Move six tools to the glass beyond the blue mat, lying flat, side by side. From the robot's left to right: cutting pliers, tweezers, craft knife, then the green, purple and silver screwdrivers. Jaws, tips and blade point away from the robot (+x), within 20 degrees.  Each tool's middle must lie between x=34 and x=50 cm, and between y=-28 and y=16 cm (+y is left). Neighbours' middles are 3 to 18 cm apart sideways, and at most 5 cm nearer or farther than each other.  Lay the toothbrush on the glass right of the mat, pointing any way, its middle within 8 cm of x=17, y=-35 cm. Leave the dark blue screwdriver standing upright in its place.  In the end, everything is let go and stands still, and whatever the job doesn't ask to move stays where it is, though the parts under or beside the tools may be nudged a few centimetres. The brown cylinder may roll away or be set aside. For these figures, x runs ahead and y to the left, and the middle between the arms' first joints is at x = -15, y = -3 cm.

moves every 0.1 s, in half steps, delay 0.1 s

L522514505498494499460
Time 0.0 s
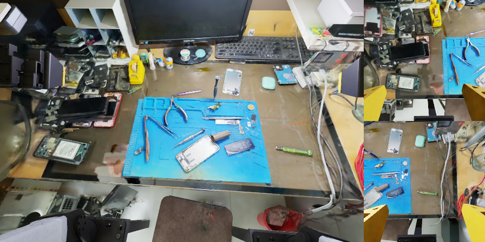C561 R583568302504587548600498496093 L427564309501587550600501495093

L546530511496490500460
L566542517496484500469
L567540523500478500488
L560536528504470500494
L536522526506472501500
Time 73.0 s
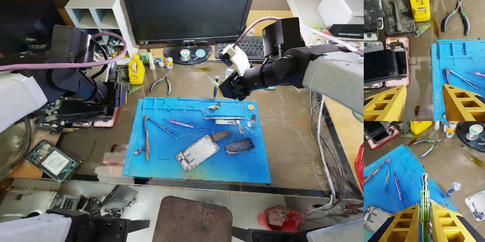C561 R522606336438569537560512579011 L447605327502588548600500495042

R434434585516526513500
R442432569517518514500
R446434573517522511500
R452440581516528509500
R447442594519532506500
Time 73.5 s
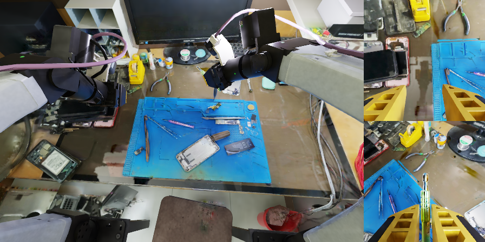C561 R514605347445569546570509570011 L447605327502588548600500495042

R447454597518536501500
R452462597515540497500
R469460581514534499500
R485474574511536497500
R494490570507542492500
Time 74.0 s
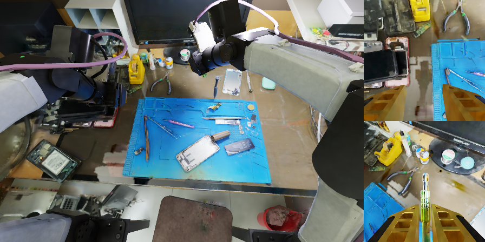C561 R506607362460570559583500555011 L447605327502588548600500495042

R500506571501546489500
R502524563498548487500
R514540546491550488500
R525546538491552488500
R532550529489550492500
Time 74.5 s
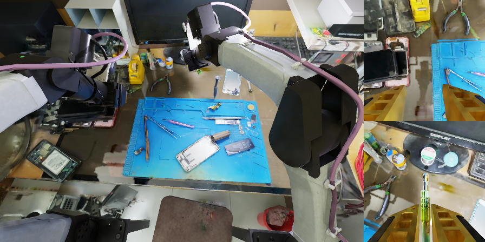C561 R507618375487576564595490530011 L447605327502588548600500495042

R534552521488548493500
R525532513492538498500
R523528508494534499500
R520524504496530500500
R515520506496526503500
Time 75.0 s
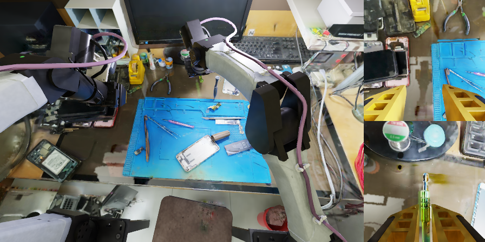C561 R513633378509581558599484507011 L447605327502588548600500495042

R511520504498520504500
R510516503500516504500
R507508504502512505500
R504506505502510505500
R500506504502508505500
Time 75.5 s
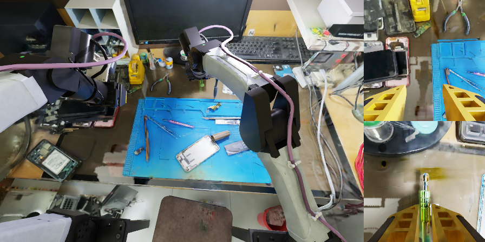C561 R515637378513582556599484500011 L447605327502588548600500495042

R500510504502506505500
R498512504503504504500
R497506505503504504500
R495504509504502505500
R496502511506502506500
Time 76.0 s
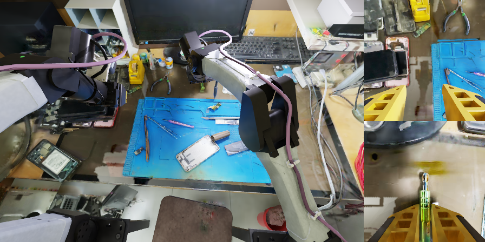C561 R516641377515583553598483500011 L447605327502588548600500495042

R493498512507502508500
R494496511507502508500
R493496508505502507500
R495496504503502506500
R495496502501502507500
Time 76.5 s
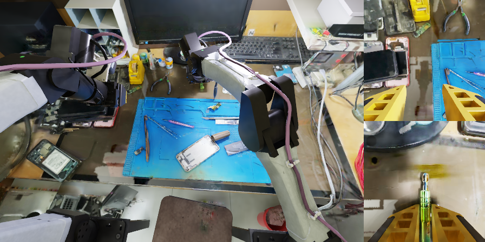C561 R516641378515582556599483499011 L447605327502588548600500495042

R495498502501502507500
R495496502501502507500
R496498500
R496498500
R496498500
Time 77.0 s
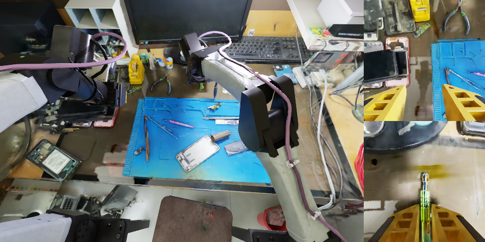C561 R515641378515581557599484497011 L447605327502588548600500495042

R496498498
R496498498
R496498498
hold
R498496499499498502519
R498498499497498501519
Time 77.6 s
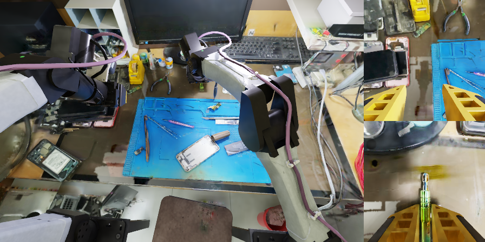C561 R516641379514581557599485496018 L447605327502588548600500495042

R496498498497498501511
R493498496
R493498496
R493500496
R492472493
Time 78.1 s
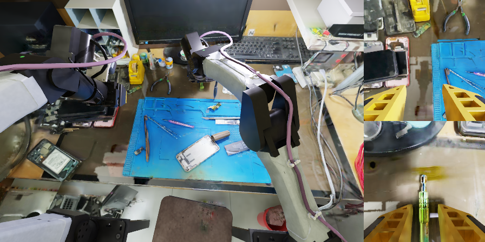C561 R516641379514581556599486496029 L447605327502588548600500495042

R494446490
R497414489
R496386491506500497500
R489382494510498499500
R485390494511494497500
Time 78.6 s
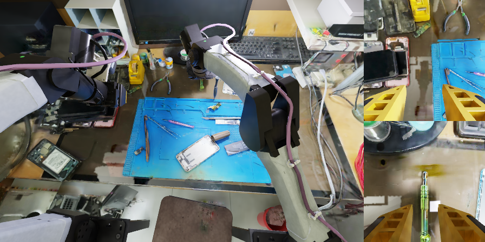C561 R514632376511584553599487499029 L447605327502588548600500495042

R473402499513486498513
R465412506517478498513
R451424510519466499507
R440426510522458501500
R429418514528452504500
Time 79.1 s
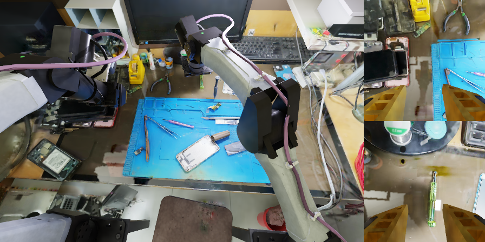C561 R507630373503585552598487515041 L447605327502588548600500495042

R421408519530448507500
R416402516534446509500
R416404511533444511500
R422408492529442509500
R422406480528442511500
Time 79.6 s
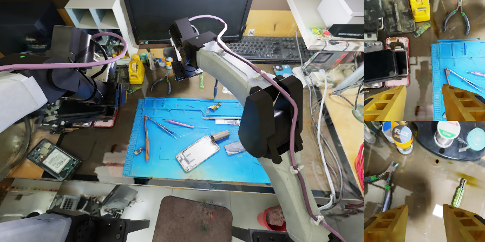C561 R496628370485584552590490542041 L447605327502588548600500495042

R432408461525446509500
R437406448523448508500
R449408459524458506500
R461412454522462505500
R471420448519464503500
